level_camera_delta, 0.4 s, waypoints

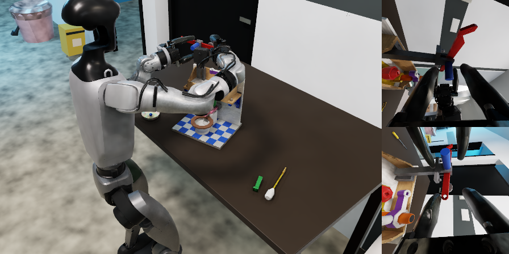R 80 458 1061, -19 9 98, -13 -99 6, 43. L 7 470 1078, 88 -16 44, -24 -96 13, 43. Camera 783, 0 60 80, 100 0 0

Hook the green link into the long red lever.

R509497462500501500499 L465507483500500500501
